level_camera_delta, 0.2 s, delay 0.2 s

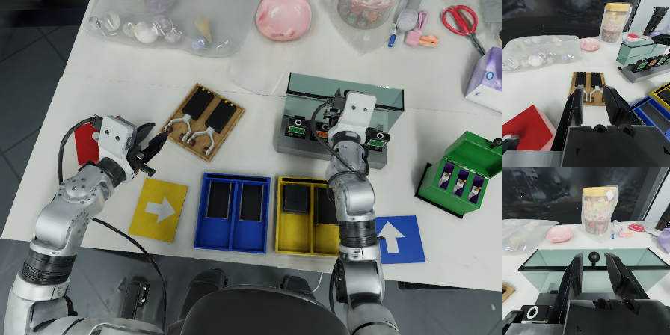R 190 557 357, 18 18 97, 98 1 -18, 31. L -173 544 271, 48 35 81, 86 -1 -50, 27. Camera 692, 0 94 35, 100 0 0

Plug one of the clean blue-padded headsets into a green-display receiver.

R498496491501501500501 L500500500500500500501
